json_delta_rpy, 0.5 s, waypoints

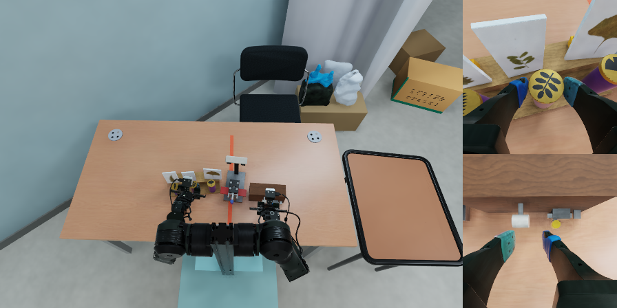R 249 -185 81, 58 -3 -82, -7 -100 -1, 30. L 349 176 82, 81 -14 -57, -17 -99 1, 40. Camera -179 -37 1311, 50 2 -87, 1 -100 -1

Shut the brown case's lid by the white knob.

{"right": {"position": {"x": -11.2, "y": -30.5, "z": -4.0}, "rotation": {"roll": -0.2, "pitch": 0.0, "yaw": -0.1}}, "left": {"position": {"x": -1.8, "y": 0.2, "z": -1.9}, "rotation": {"roll": -0.3, "pitch": 0.7, "yaw": -0.2}, "grip": 0.00}}
